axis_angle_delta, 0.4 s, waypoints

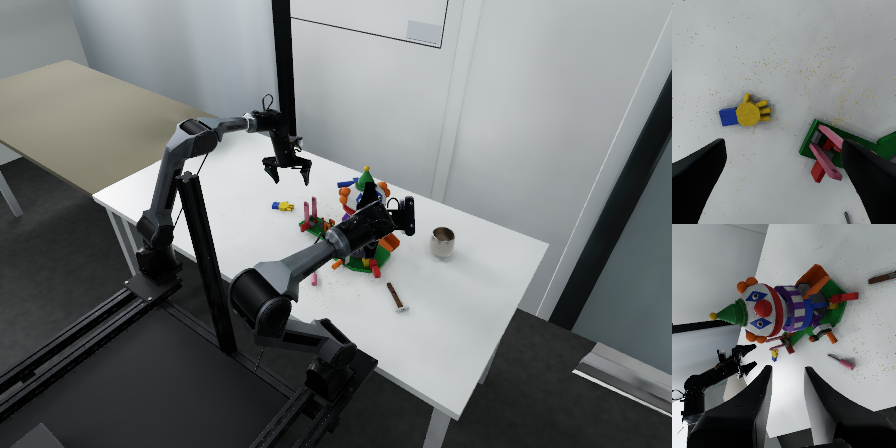R 239 -221 297, 62 46 -63, -51 -37 -77, 25. L 449 201 128, 13 -10 -99, 31 -94 14, 99. Camera -458 -636 948, 63 45 -63, 59 -81 1

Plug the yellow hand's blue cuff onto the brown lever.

right position: 0.0 0.0 0.0
left position: -0.7 3.2 -5.0; rotation: 0.40 0.66 0.63 10.3; gripper: 9.9
